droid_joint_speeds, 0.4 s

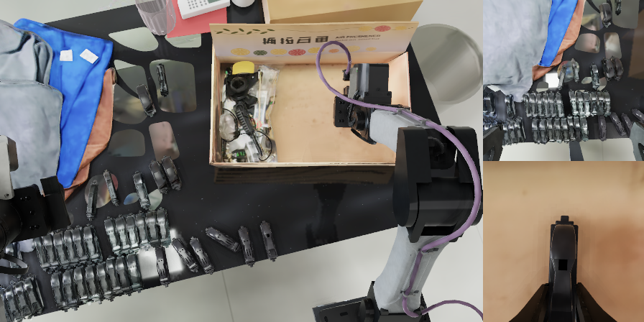R joints -11 121 63 -3 0 0, 440 -318 27, 46 -10 -88, -20 -98 0, 18. L joints 13 75 92 -78 6 11, 282 275 364, 48 -1 -88, 1 -100 1, 90. Camera 96 5 1005, 27 -6 -96, -21 -98 0

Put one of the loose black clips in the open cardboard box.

[0.00, 0.05, 0.02, 0.02, 0.01, 0.00, 0.63, 0.00, 0.00, 0.00, 0.00, 0.00, 0.00, 0.00]
